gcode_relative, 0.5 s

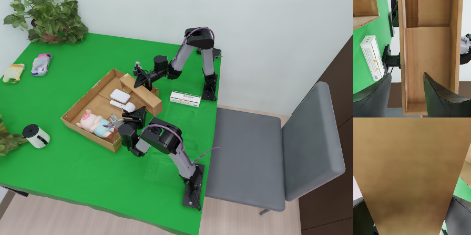R 368 -55 188, 67 74 0, 0 0 -100, 79. L 310 39 158, 10 -100 0, -3 0 100, 43. Camera 15 636 1093, 11 -53 -84, -98 -20 0

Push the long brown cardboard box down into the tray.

T1 G91 G1 X0.0 Y0.0 Z0.0 A0.0 B0.0 C0.0 S68.6
T2 G91 G1 X-4.2 Y-13.8 Z-6.9 A0.3 B2.3 C0.0 S42.5
